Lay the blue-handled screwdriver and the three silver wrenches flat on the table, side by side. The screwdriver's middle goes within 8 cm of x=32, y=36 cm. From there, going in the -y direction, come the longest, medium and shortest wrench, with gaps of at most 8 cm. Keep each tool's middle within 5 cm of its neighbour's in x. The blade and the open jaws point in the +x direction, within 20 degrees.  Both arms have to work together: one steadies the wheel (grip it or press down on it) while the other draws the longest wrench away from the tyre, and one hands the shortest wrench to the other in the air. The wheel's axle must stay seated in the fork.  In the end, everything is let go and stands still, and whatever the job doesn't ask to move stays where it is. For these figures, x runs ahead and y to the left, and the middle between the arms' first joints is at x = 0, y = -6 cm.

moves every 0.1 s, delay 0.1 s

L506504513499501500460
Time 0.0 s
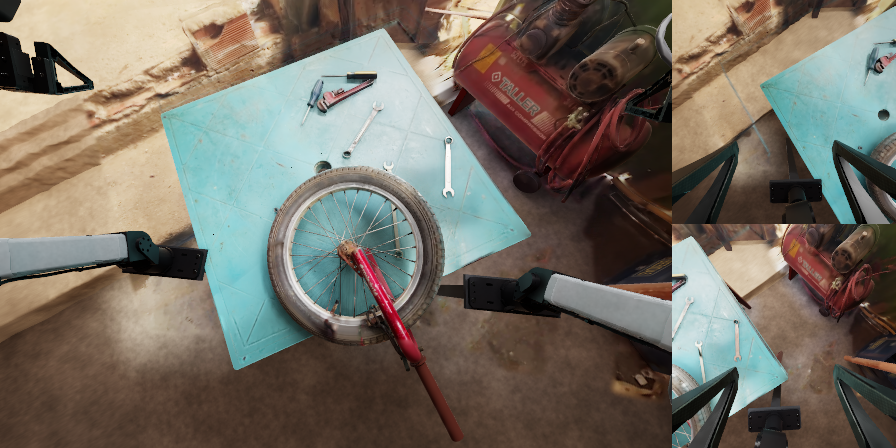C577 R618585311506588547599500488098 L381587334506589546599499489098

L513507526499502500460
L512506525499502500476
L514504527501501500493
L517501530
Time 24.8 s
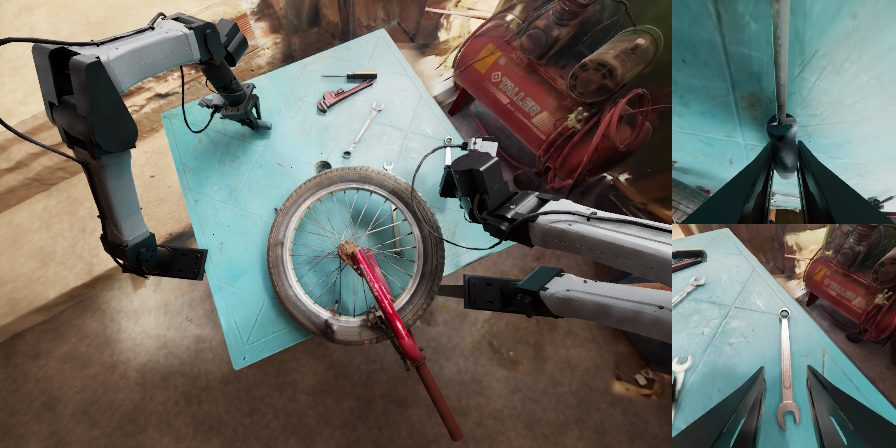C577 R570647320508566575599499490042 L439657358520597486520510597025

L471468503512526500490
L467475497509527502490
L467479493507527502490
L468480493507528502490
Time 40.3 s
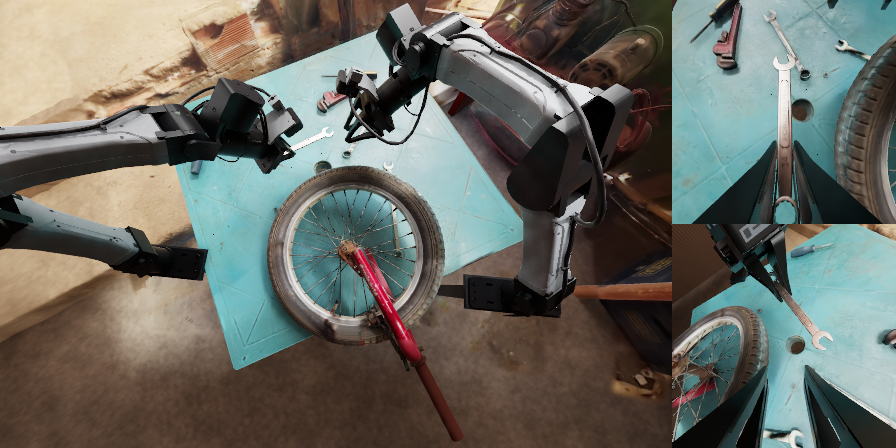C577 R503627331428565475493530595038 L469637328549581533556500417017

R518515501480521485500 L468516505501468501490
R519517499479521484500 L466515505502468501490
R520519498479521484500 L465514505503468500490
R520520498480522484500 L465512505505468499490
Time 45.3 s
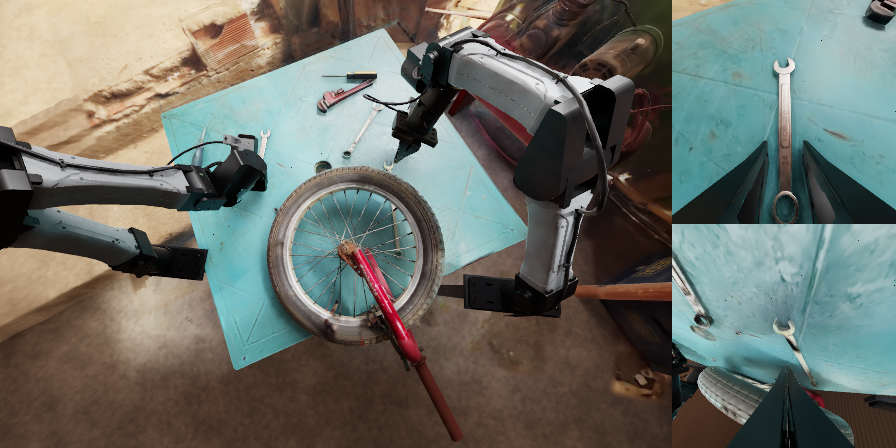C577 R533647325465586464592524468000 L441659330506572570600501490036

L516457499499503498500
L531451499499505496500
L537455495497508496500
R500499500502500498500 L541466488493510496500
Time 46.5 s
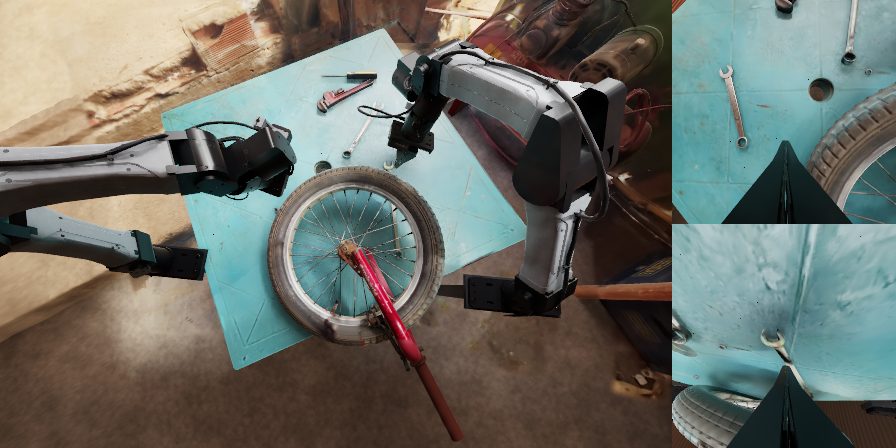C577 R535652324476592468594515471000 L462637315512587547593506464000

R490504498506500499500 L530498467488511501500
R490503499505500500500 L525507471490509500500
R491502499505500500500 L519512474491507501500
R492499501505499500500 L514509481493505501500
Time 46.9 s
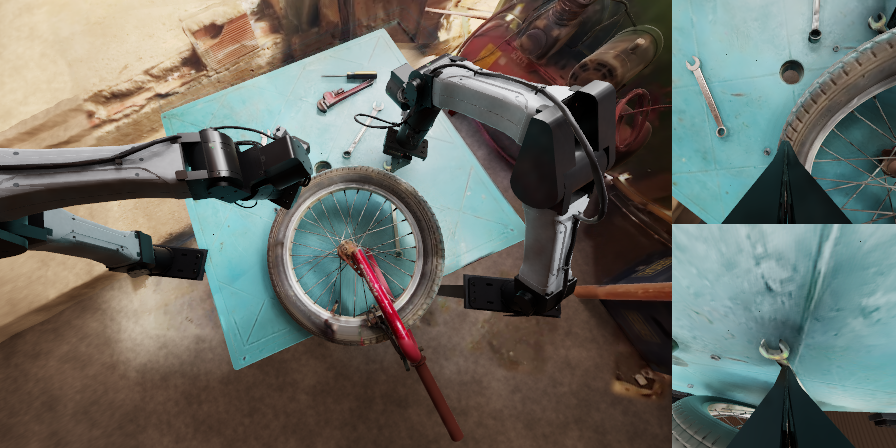C577 R533657323476593471594515471000 L470635305515592536589504454000

R493498500504499500500 L512509489495503500500
R493497501504499500500 L509510494497502499500
R492499500504499500500 L508511495
R492500500504499500500 L506513496
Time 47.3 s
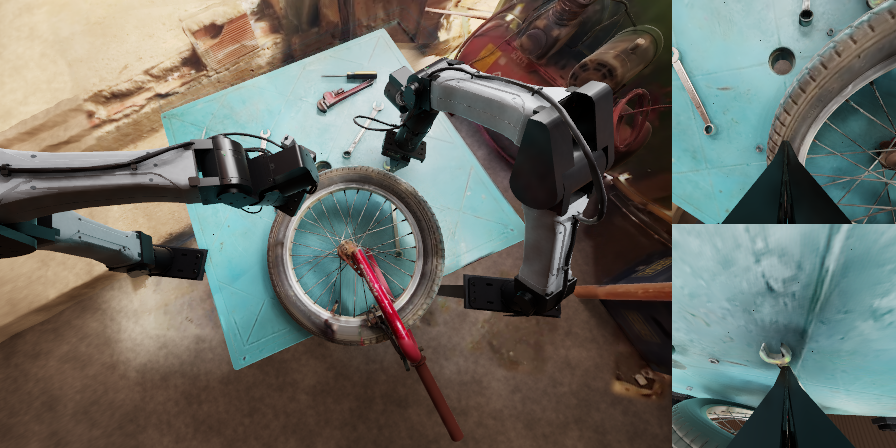C577 R532659322476593471594515470000 L472638301515594531587502451000

R492500500504499500500 L502514495498501502500
R492502499503499500500 L501516495498501502500
R492505498503499500500 L501516495498501502500
R491507498503498500500 L501517495498501502500
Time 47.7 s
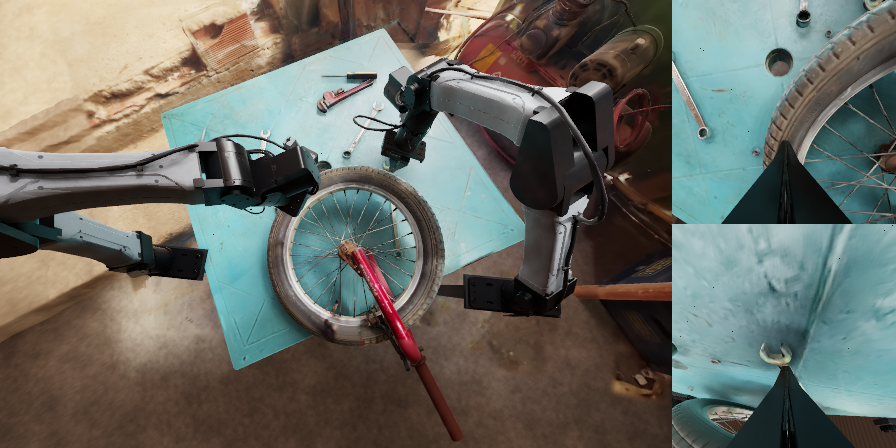C577 R532659322476593472594515470000 L473640301516594531587501451000

R492507498503498499500 L501515495498501502500
R492507497503498499500 L501512495
R493507497503498499500 L501510495
R493507497502498499500 L501510495
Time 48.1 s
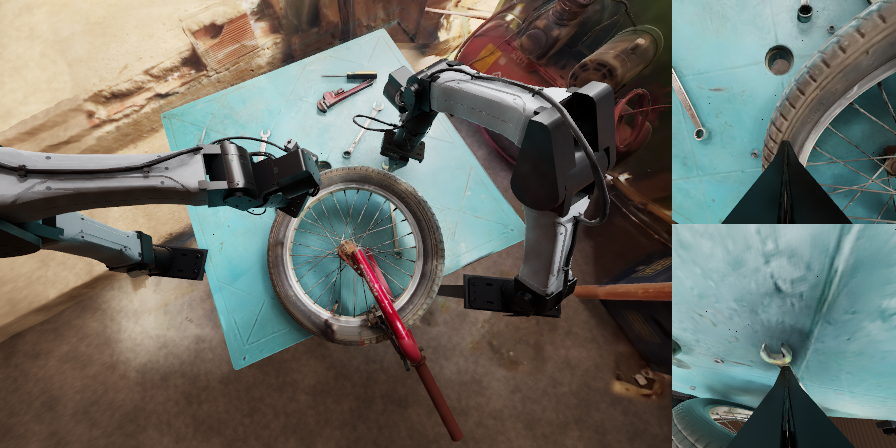C577 R531658323475593473594517470000 L473642301516594531587502451000

R494507497 L501510495
R494507497 L501509495
R494507497502498498500 L501508495
R494507497502498498500 L501507495
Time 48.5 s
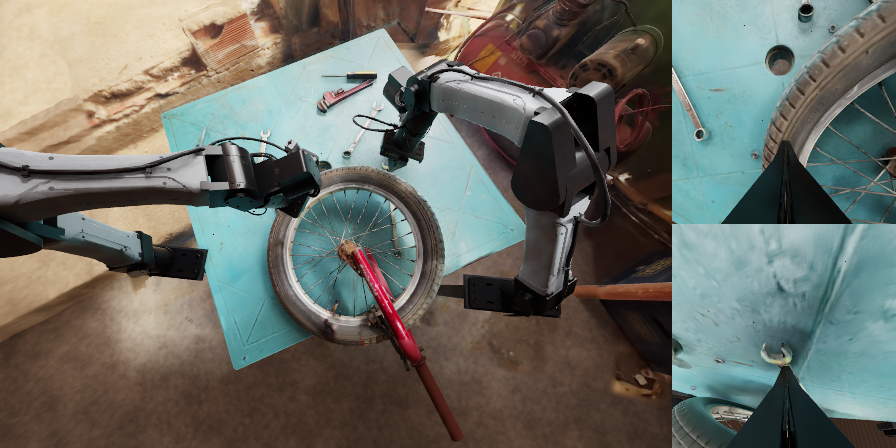C577 R531659323474593473594517470000 L473642302515594532587503451000

R494507497 L501507495
R502507503 L501507495
R509507509 L501507495
R516507515 L501507495
R520506520502498498500 L501507495
R525506526502498498500 L501507495
R527505529504498498500 L501507495
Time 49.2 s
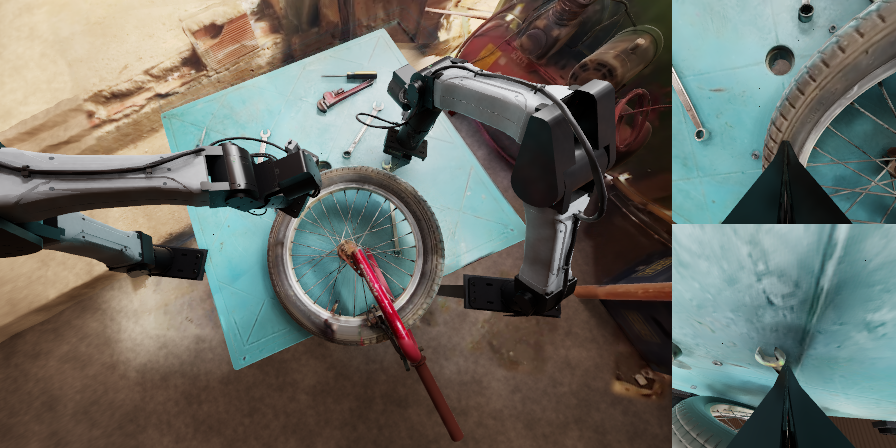C577 R534659325474592471594517469000 L473642302515593532587503451000

R524502528505497498500 L501507495
R522501526505496498500 L501507495
R518499522505496498500 L501507495
R515496519505496498500 L501507495
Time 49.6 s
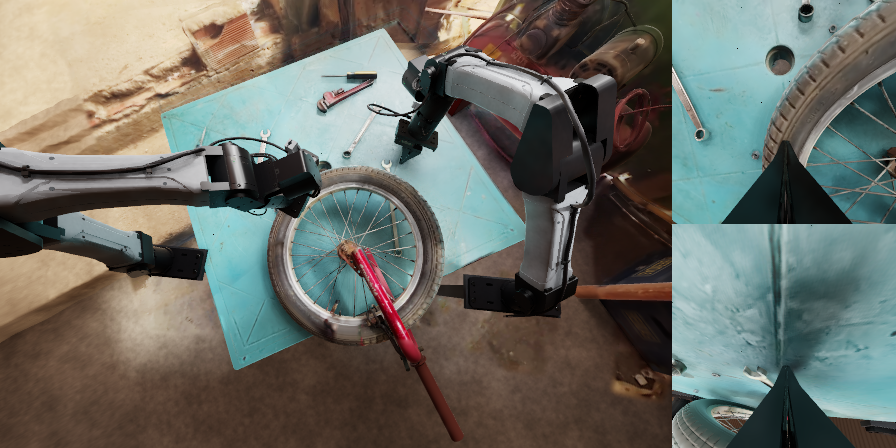C577 R540660331474592471593517469000 L473642302515593532587503451000

R511481515505497498500 L501507495
R506466512505497499500 L501507495
R499468507508495497538 L501507495
R495477503511493495538 L501507495
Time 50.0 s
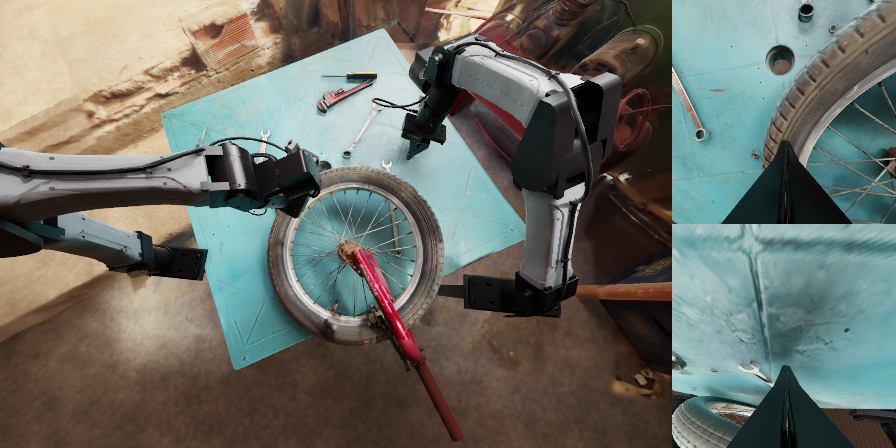C577 R544656332477592469594514470009 L473642302515593532587503451000

R496481495512492492521 L501507495
R494479490513490491500 L501507495
R493477491514491492500 L501507495
R495478496513493494500 L501507495
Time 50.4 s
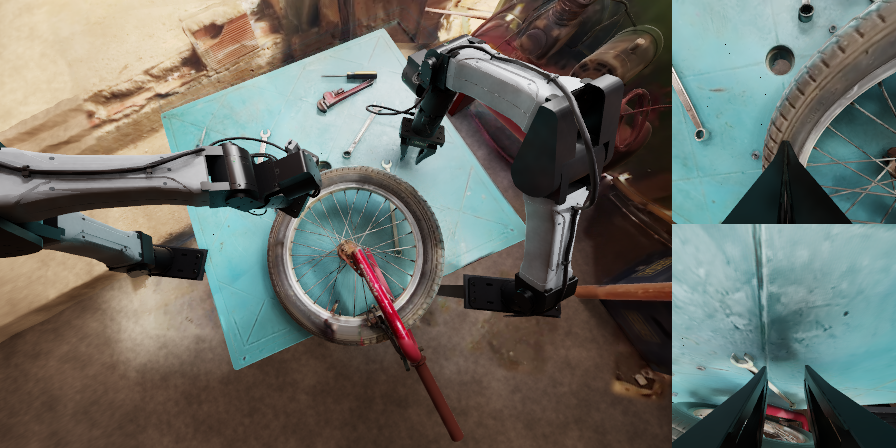C577 R544655329485594470597508476038 L473642302515593532587503451000

R498480498512495495500 L501507495
R499482499511496495500 L501507495
R498481498511496495500 L501507495
R496480498511496496500 L501507495
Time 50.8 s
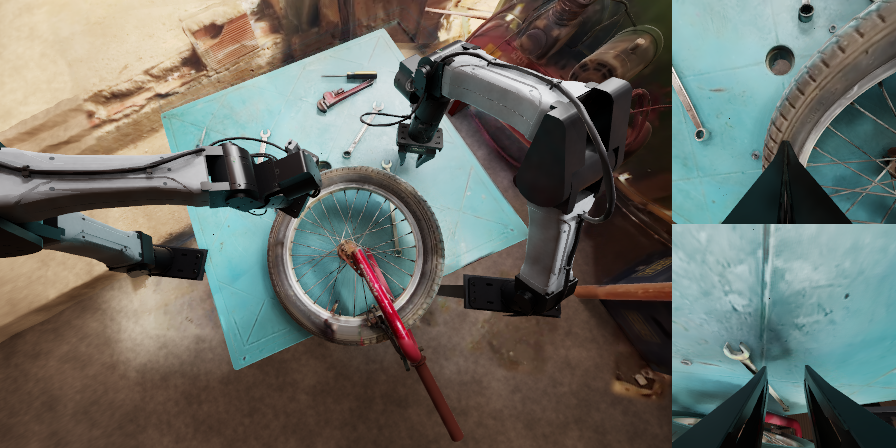C577 R543654325494597475599502483038 L473642302515593532587503451000

R496480498511496496500 L501507495
R497481501510497497500 L501507495
R497482504509498499500 L501507495
R497482506508499500500 L501507495
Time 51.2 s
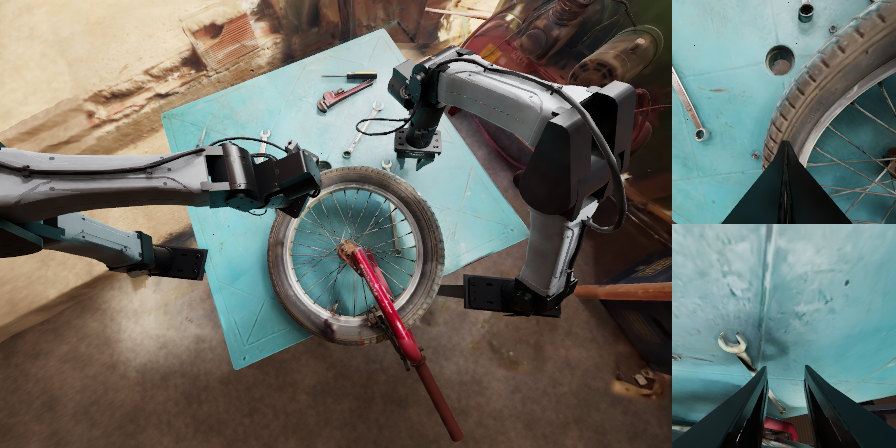C577 R543654323499598478599498487038 L473642302515593532587503451000

R497482506508499501500 L501507495497501500500
R497482506508500501500 L501507495497501500500
R496482505508500501500 L501507495497501501500
R496484504506500501500 L501507495497501501500
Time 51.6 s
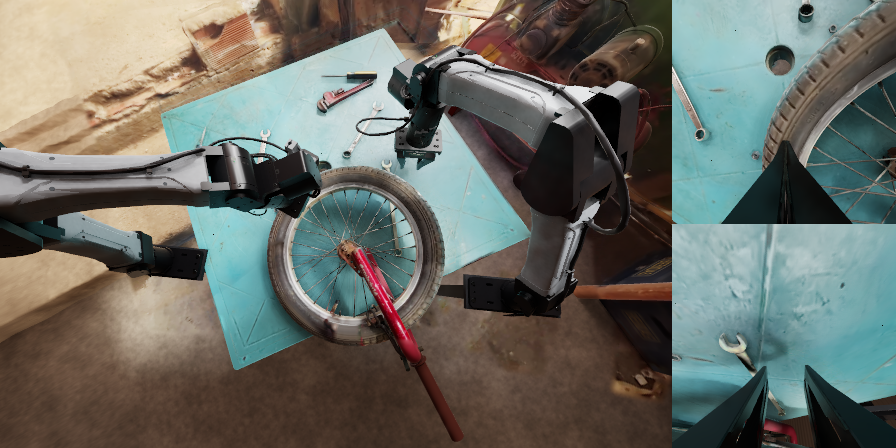C577 R543652324499598481599498487038 L473642302515593532587503451000

R498491502504499500500 L501507495
R499498501 L501507495
R500501501 L501507495
L501507495
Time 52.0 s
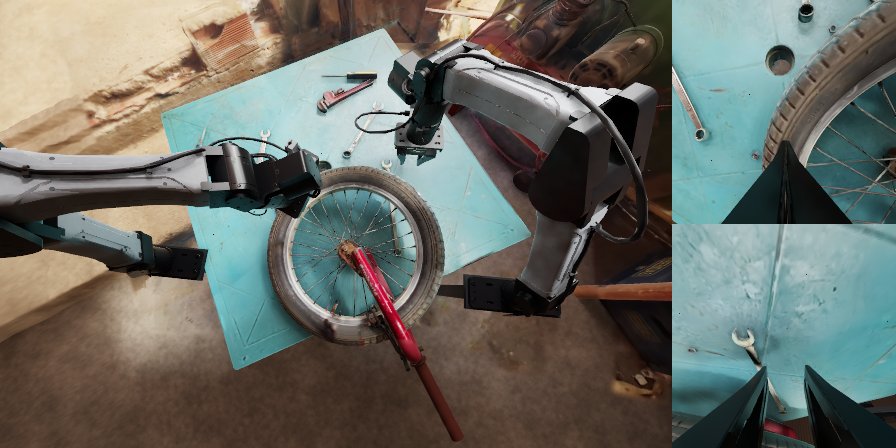C577 R543649324499599485599499488038 L473642302515593532587503451000

L501507495
L501507495
L501507495
R489501503500501500515 L501507495
R477501507500501500515 L501507495
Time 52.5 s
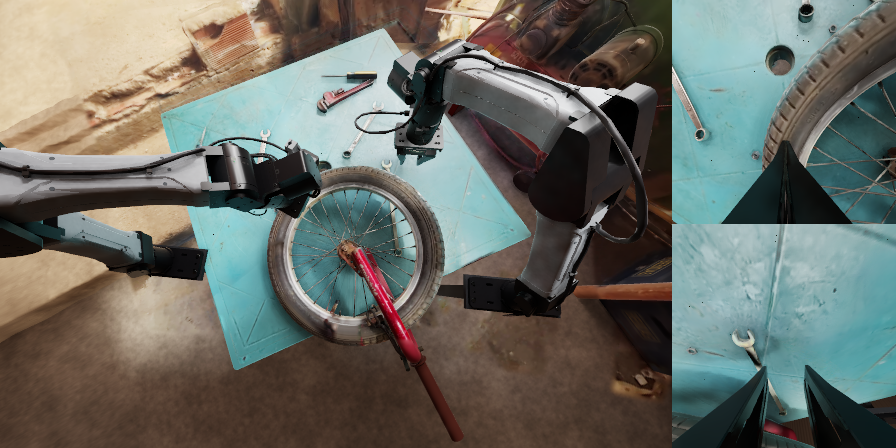C577 R542649324499599486599499488042 L473642302515593532587503451000

R465504512501501501507 L501507495
R464514512 L501507495
R474520507497502498500 L501507495
R485525504497503498500 L501507495
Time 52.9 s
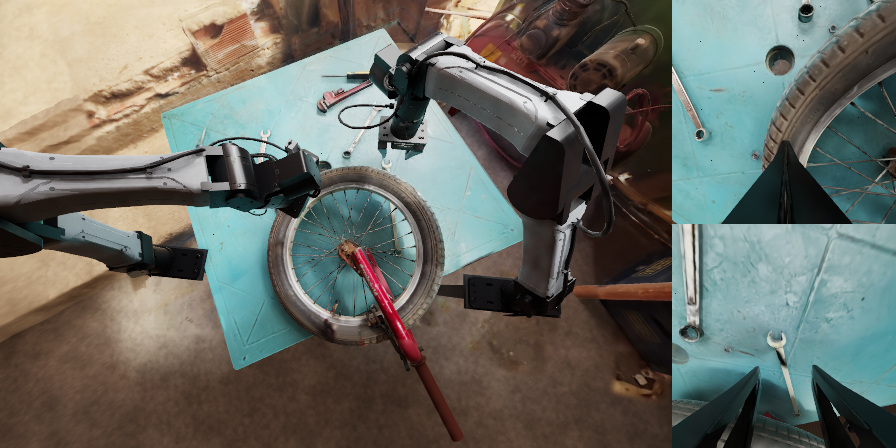C577 R532647328497599490599502489053 L473642302515593532587503451000

R492526503498503499500 L501507495
R496527503498502499500 L501507495
R499526499496501498500 L501507495
R502528496495501496500 L501507495
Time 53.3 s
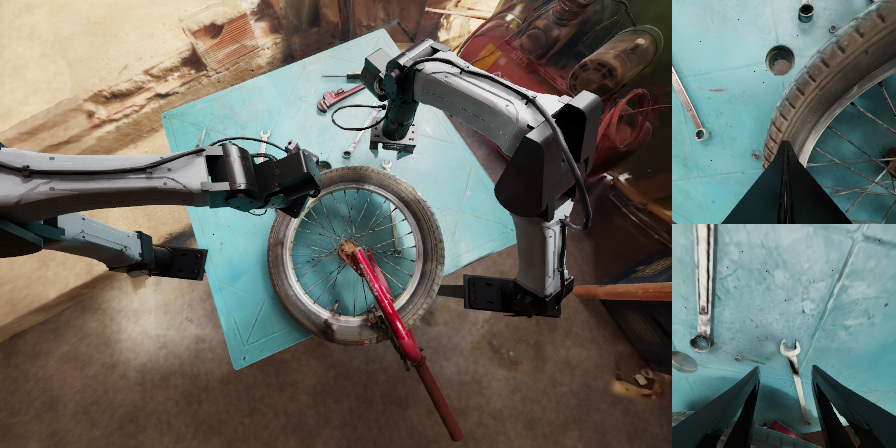C577 R529650330496600492599503487053 L473642302515593532587503451000

R502528496495500497500 L501507495497501500500
R502528496495500497500 L501507495
R502527495495500497500 L501507495497501501500
R503528495495500497500 L501507495497501501500
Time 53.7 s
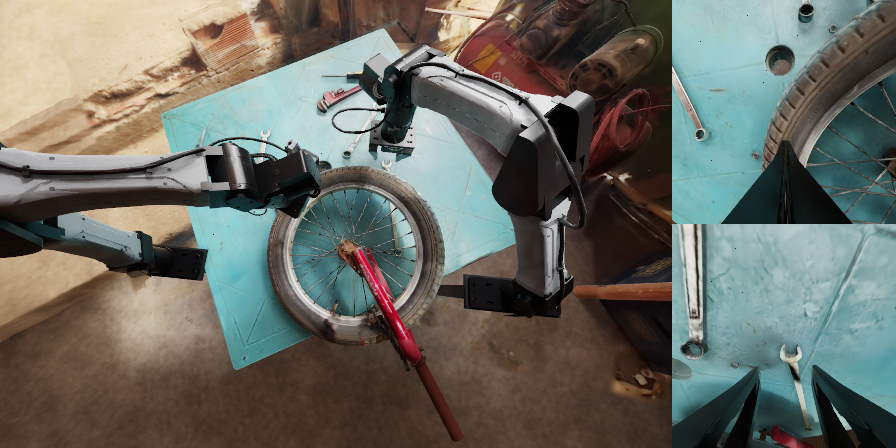C577 R529653330496600491599502487053 L473642302515593532587503451000

R503528495495500497500 L501507495497501500500
R503526495495500497500 L501507495
R502524495495500497500 L501507495497501501500
R502521495495500497500 L501507495497501501500
